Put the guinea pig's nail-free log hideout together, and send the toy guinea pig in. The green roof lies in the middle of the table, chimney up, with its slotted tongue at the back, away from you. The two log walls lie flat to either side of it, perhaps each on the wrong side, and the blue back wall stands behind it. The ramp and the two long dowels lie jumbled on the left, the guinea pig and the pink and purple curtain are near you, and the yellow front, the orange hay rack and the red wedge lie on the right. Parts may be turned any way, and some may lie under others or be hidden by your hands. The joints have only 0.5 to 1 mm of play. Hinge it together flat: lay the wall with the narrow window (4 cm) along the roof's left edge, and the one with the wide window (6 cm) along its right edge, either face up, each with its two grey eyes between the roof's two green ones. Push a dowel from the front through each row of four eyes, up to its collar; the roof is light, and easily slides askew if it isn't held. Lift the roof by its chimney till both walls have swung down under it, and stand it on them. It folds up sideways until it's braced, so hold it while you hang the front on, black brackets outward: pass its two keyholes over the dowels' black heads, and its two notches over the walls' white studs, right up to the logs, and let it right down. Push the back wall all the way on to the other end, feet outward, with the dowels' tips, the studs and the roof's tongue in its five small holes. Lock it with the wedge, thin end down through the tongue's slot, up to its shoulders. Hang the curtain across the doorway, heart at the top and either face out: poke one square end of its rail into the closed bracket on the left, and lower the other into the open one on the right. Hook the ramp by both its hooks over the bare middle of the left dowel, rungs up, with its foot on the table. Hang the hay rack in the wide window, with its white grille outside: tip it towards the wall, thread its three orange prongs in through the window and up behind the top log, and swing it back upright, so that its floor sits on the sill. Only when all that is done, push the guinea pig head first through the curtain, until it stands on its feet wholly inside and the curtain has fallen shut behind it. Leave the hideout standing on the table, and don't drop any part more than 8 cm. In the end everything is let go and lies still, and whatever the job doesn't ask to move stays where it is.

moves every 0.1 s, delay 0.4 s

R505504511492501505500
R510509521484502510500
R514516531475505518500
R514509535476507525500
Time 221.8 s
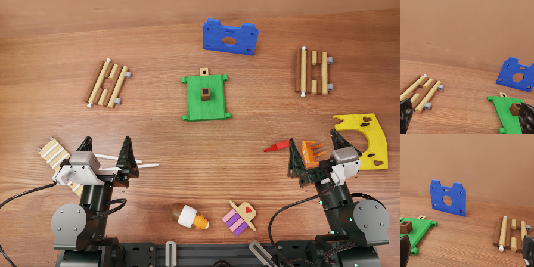C570 R558650303478501598598500522091 L449645301507504600598482494092

R514503535476511528494
R515504533475514529494
R514500532475517529493
R515498532476520528495
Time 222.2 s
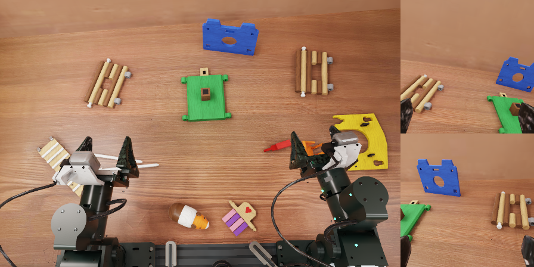C570 R562658310482521596598513516091 L449645301507504600598482494092

R516498533477523526493
R518499532477526525495
R519499533477529523493
R519499533477530521495
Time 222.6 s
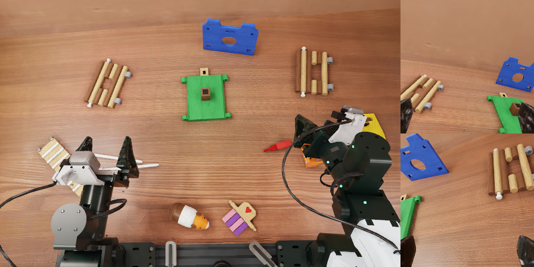C570 R565665319484550585591540493083 L449645301507504600598482494092

R519500534478532519493
R519501534478533517495
R520503535478534515493
R520504536478535513495
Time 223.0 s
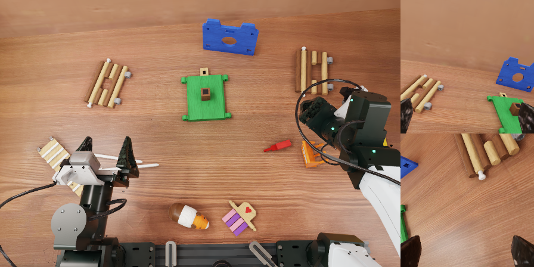C570 R568670327487574566574551456074 L449645301507504600598482494092

R521506537478536511500
R521508538477537509500
R522511539478536506500
R522513540480535504500
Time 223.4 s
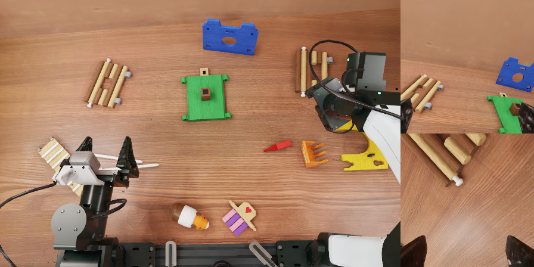C570 R572674334489591541547541422065 L449645301507504600598482494092

R521516537483531502500
R520519534486527500500
R515521524493519499500
R511522516499512498500
